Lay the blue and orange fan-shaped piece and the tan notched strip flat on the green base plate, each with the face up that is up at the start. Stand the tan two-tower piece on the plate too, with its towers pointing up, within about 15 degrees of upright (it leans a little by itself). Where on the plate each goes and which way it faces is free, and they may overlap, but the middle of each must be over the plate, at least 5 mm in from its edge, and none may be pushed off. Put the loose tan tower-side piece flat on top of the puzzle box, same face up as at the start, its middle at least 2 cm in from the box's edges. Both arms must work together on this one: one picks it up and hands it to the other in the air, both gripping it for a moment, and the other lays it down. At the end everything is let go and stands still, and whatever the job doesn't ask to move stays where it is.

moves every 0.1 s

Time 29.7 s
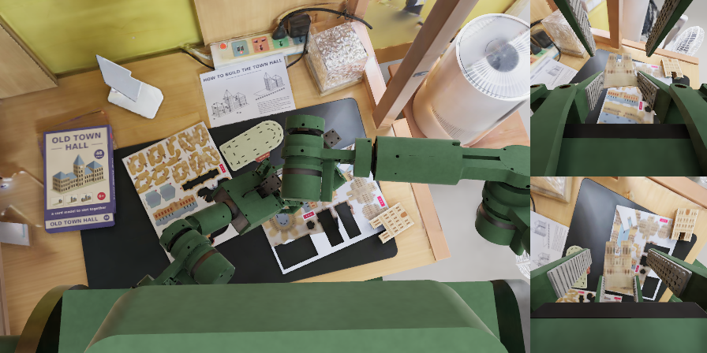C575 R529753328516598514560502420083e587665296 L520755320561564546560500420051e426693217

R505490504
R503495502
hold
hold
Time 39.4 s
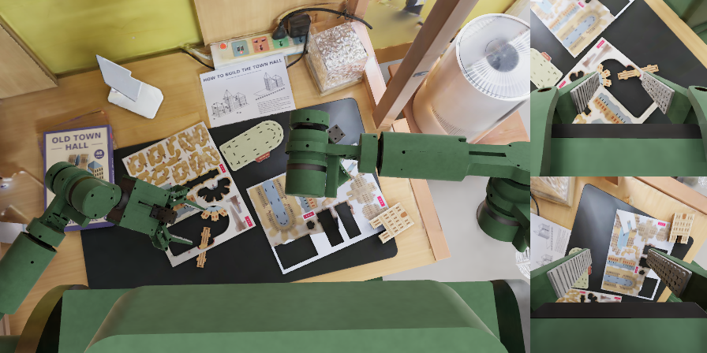C575 R530751328516598514560502420083e589664297 L465776295550586489461511409068e394696235

L540516472501538501500e525499542
L531513474502540501500e526496544
L520511477502540502500e527492544
L509509482502540503500e527488544
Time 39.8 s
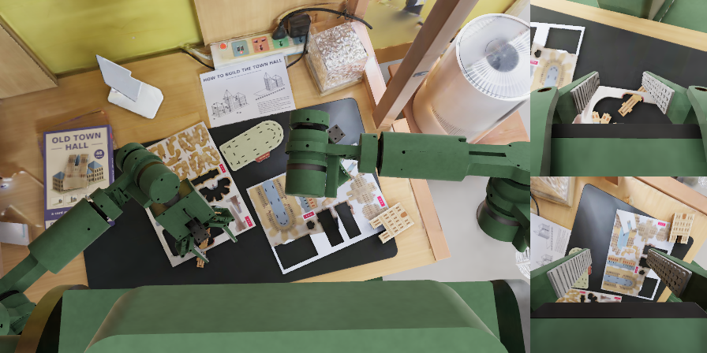C575 R530751328516598514560502420083e589664297 L477782283533588465415511449068e404694254

L499506489502539503500e526485542
L489504496502536505500e525483538
L483502502501532506500e523482534
L480499508501527505500e520483528
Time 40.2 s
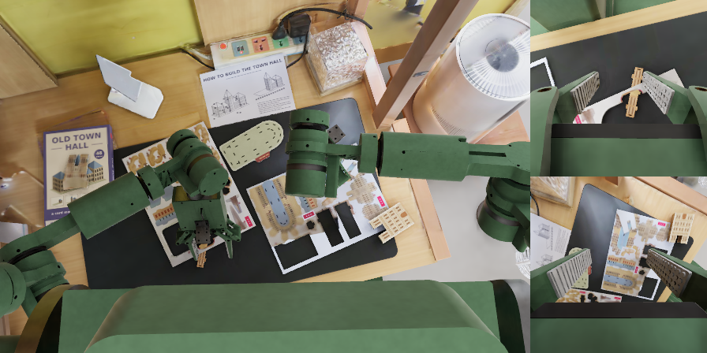C575 R530751328516598514560502420083e589664297 L471783282505590456400505499068e414687270

L480497511501522505500e515485521
L484497510500516504500e512488516
L491498507500508502500e507493509
L497499503e502498503
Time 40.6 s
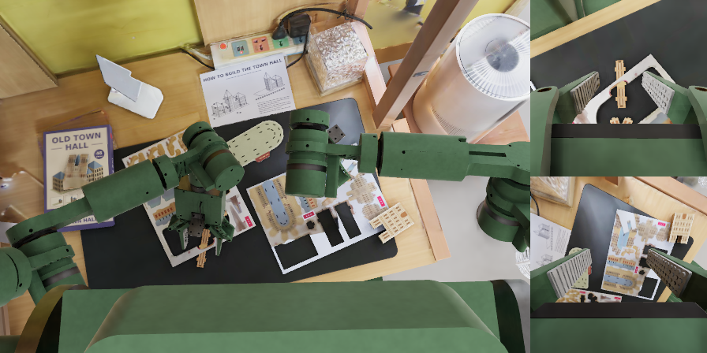C575 R530751328516598514560502420083e589664297 L466782285492590456402501518068e418683276

hold
hold
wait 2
L501502501500500500460
L501503501500500500460
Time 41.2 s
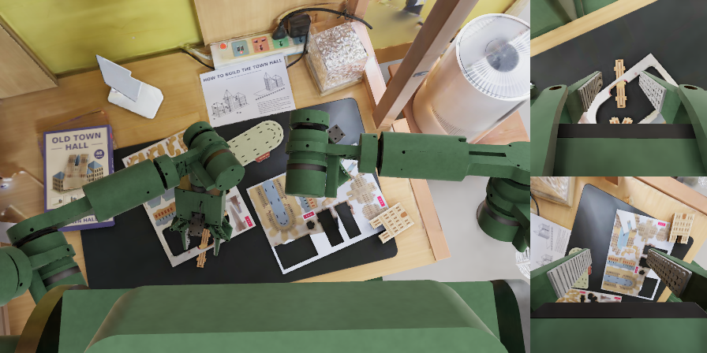C575 R530751328516598514560502420083e589664297 L466783285492590456402500519050e419683275

L500502501500500500467
L500502501500500500487e509504490
L501502501500500500505e510504488
L502502498500499500505
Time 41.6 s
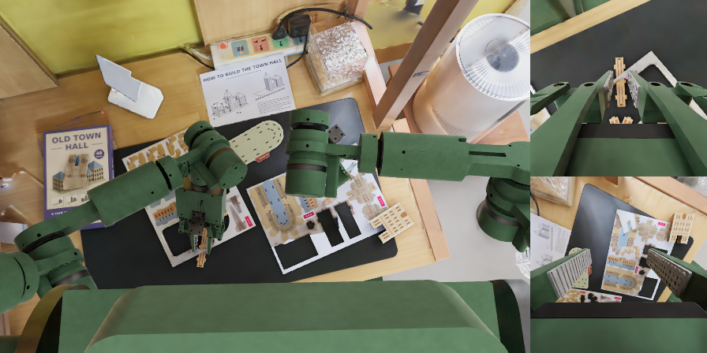C575 R530751328516598514560502420083e589664297 L466784285492590457402500519024e421683273

L500502500
L500502499
L500502499
L500502499
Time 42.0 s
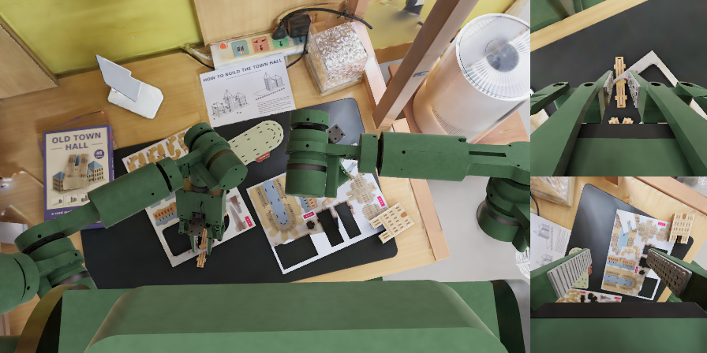C575 R530751328516598514560502420083e589664297 L466785285492590457402500518024e422683273

L500502499e506502494
L500502499e507502493
L501502497
L500502498
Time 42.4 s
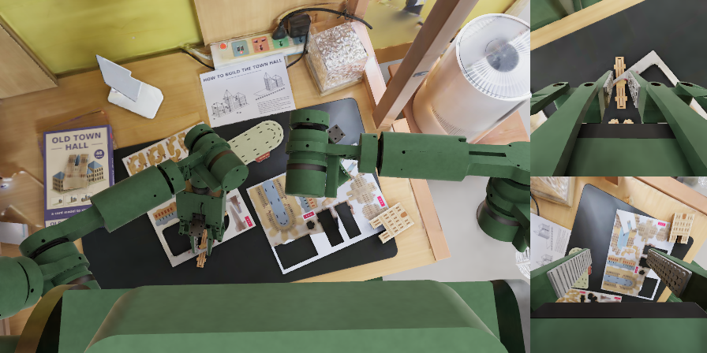C575 R530751328516598514560502420083e589664297 L466785285492590457402500518024e423684271

L500502499
hold
hold
hold
hold
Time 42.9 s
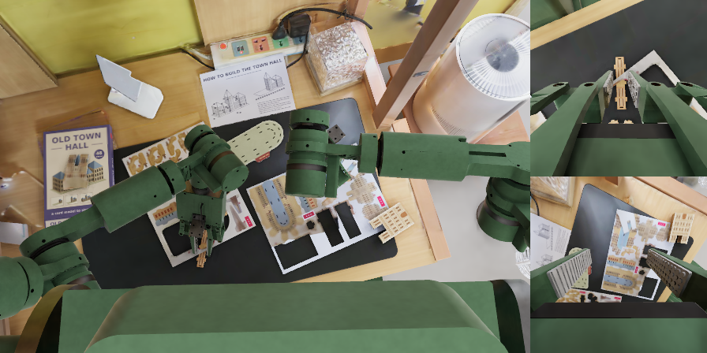C575 R530751328516598514560502420083e589664297 L466786285492590457402500518024e423684271

L500500500500500500485
L500500500500500500484
L500500500500500500487
hold
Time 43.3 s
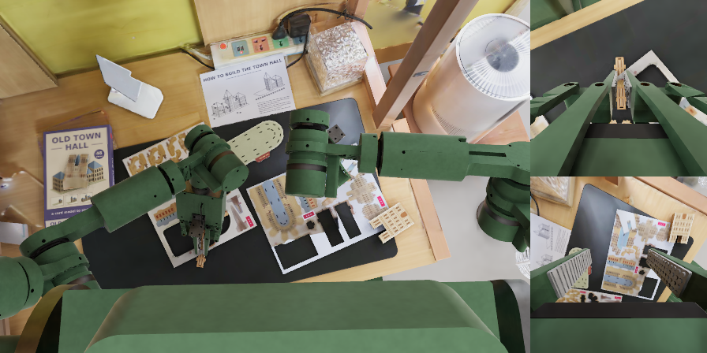C575 R530751328516598514560502420083e589664297 L465786285492590457402500518011e423684271

hold
hold
hold
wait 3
L500494500
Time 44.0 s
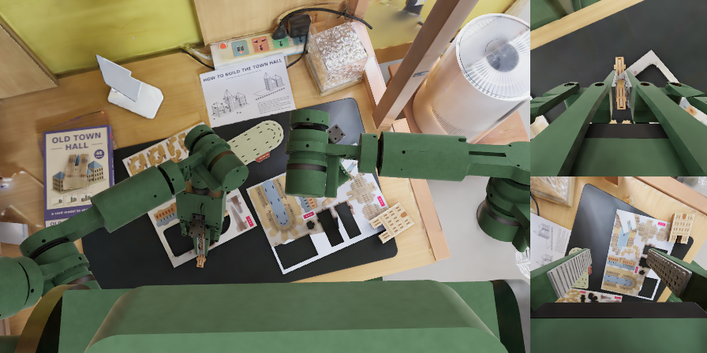C575 R530751328516598514560502420083e589664297 L465785285492590457402500518011e423684271

L500489500
L500494500
hold
hold
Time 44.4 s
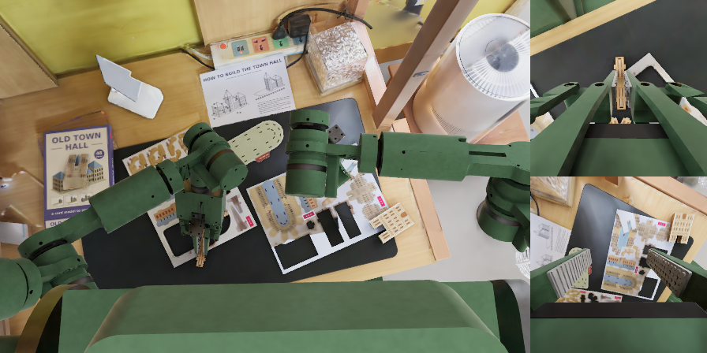C575 R530751328516598514560502420083e589664297 L466783285492590457402500518011e422685270

hold
hold
hold
hold
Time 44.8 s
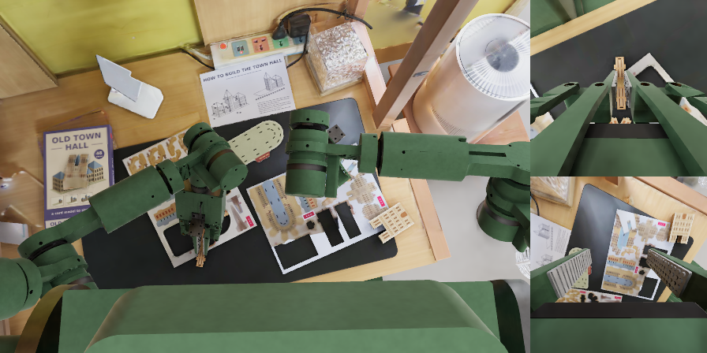C575 R530751328516598514560502420083e589664297 L466783285492590457402500518011e422685270

hold
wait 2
L505500501499493500500
L509499503499487500500
L511499505500486499500
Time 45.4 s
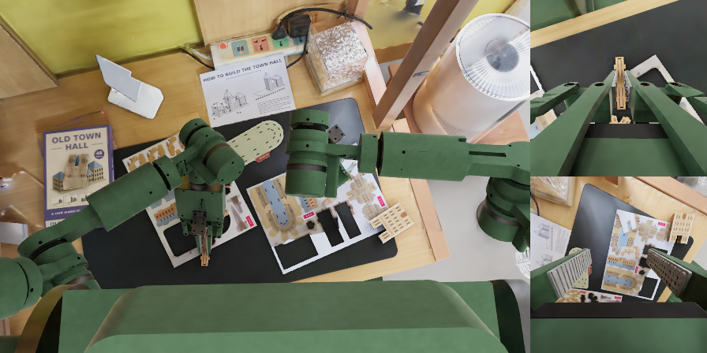C575 R530751328516598514560502420083e589664297 L467783285496589455400500508011e422684271

L511500506499485499500
L510500506499485500500
L511499507500485500500
L511500507499485499500
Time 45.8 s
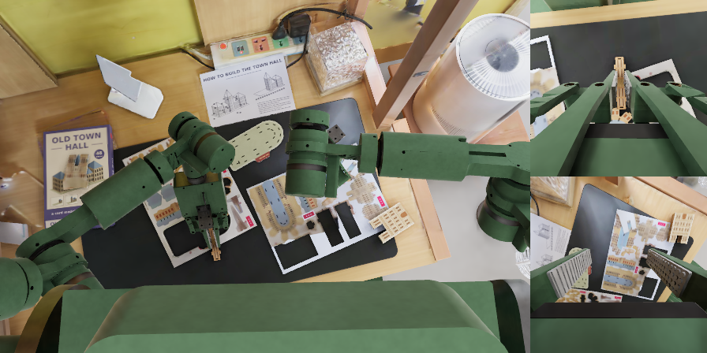C575 R530751328516598514560502420083e589664297 L473783289509589455402501482011e422685270

L511500508499485499500
L511499510500486499500
L510500509500486499500
L505500505499491500500
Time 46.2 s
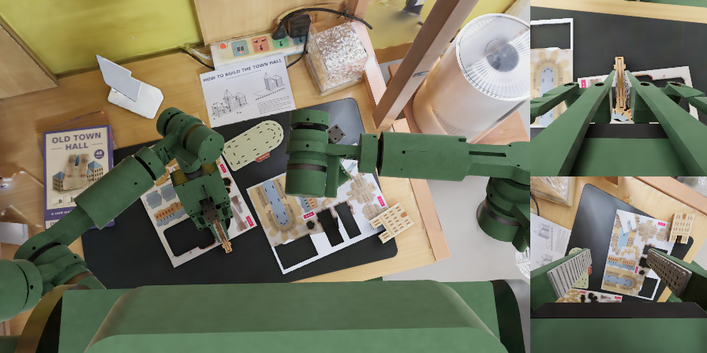C575 R530751328516598514560502420083e589664297 L477783292519589458407502462011e421686268

L505500506499492500500
L509500510500488499500
L507500507500491499500
L505500507500492500500
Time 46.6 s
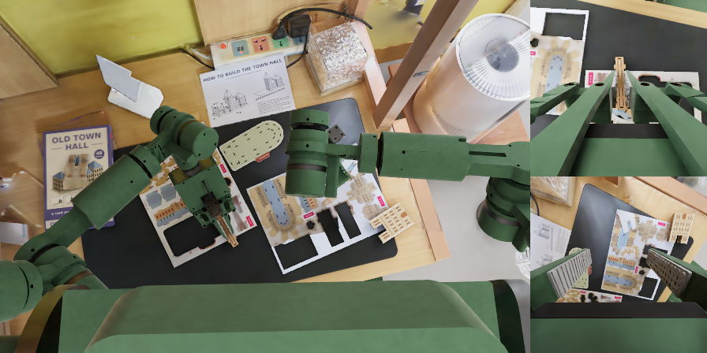C575 R530751328516598514560502420083e589664297 L480783296525588460414502449011e421686268

L507500510500488500500
L506500507499491499500
L506500508499492499500
L507499512500489499500
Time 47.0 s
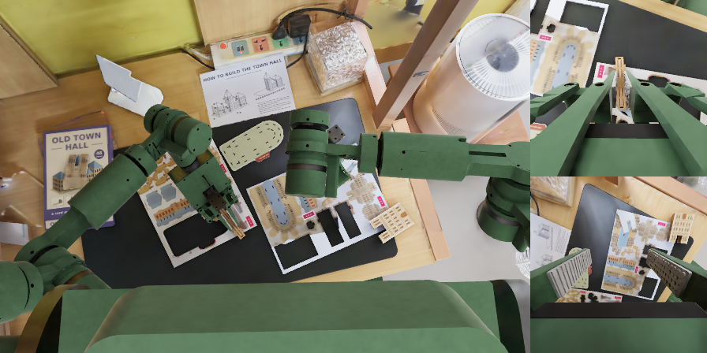C575 R530751328516598514560502420083e589664297 L482783300532588464423503437011e421686267

L505499509500491500500
L505500508500491500500
L507500512500489499500
L505500509500491499500
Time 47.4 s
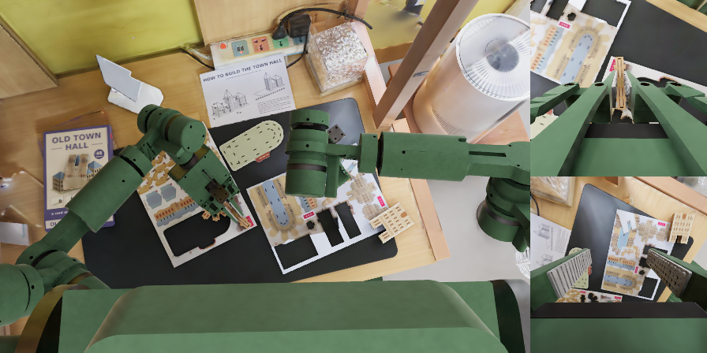C575 R530751328516598514560502420083e589664297 L485783304538587470433503426011e421687265

L504500510500491500500
L505500512500489500500
L505499510500491499500
L504500510500491499500
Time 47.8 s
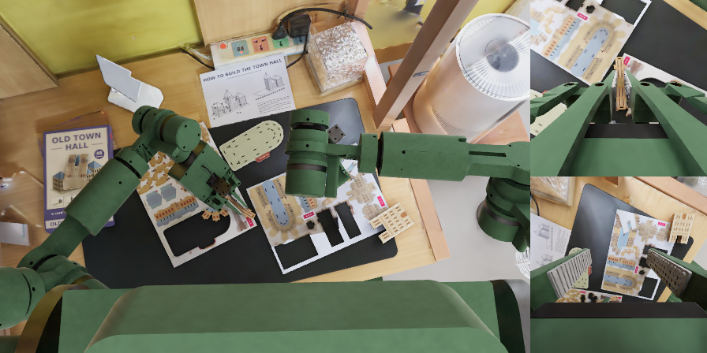C575 R530751328516598514560502420083e589664297 L486783309542587476445504417011e421688263

L505500513500489499500
L504500511500490499500
L503500511500491500500
L503500513500490500500
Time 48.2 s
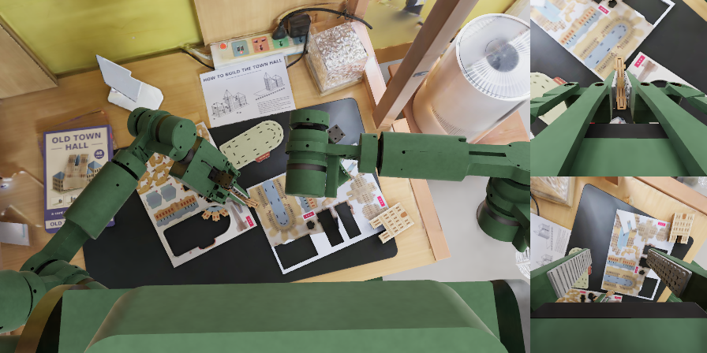C575 R530751328516598514560502420083e589664297 L488783314546587483458504409011e422688262

L503500512500490499500
L503500512500490499500
L503500513500490499500
L502500512500491499500
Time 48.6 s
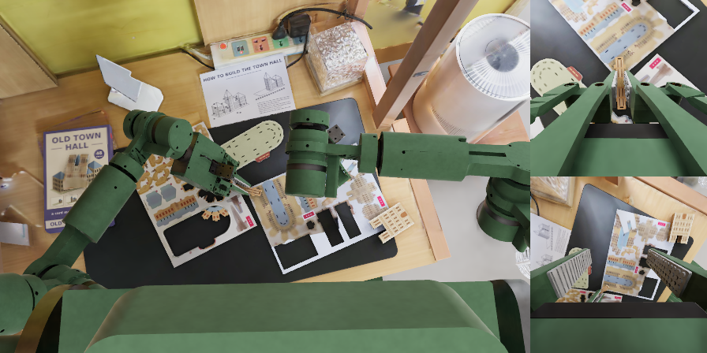C575 R530751328516598514560502420083e589664297 L489783320550586490473504404011e423689260

L501500513500490500500
L501499514500490500500
L501499513500491499500
L501500513500490499500
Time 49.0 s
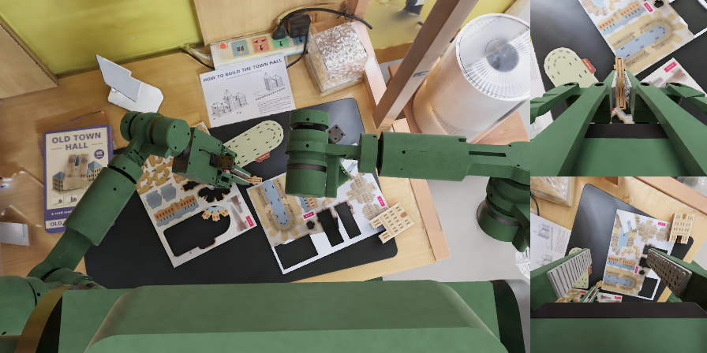C575 R530751328516598514560502420083e589664297 L489782326551586498488505401011e424689258

L500500513500490500500
L500500513500490500500
L500500513501490499500
L499500513501490499500
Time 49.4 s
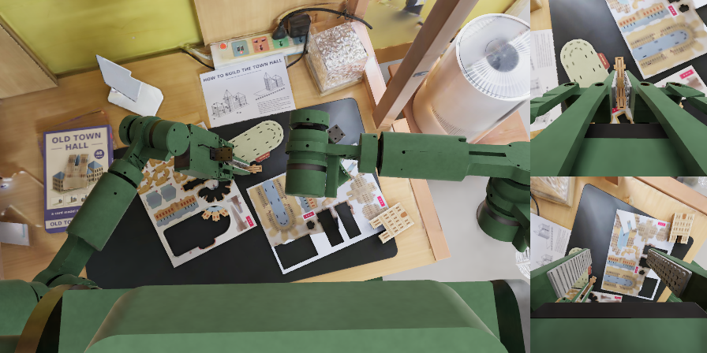C575 R530751328516598514560502420083e589664297 L489782332551585507504505400011e426689256

L499500513500490500500e498501498
L499500513500491500500e498501499
L497500512500492500500
L498500510500492499500
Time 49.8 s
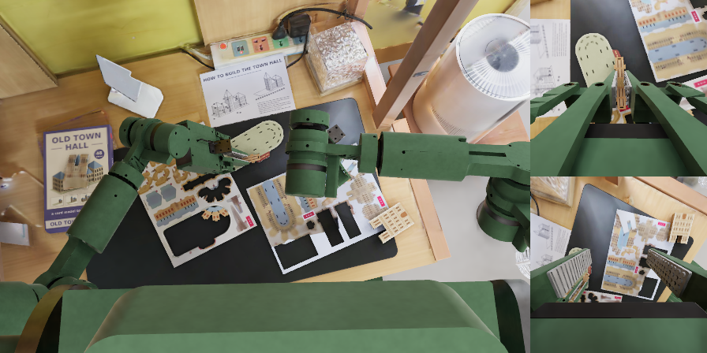C575 R530751328516598514560502420083e589664297 L488782337550585514517505402011e426689255

L499500509501494499500
L499500508500494500500
L498500508500494500500
L498500507500495500500e496502499
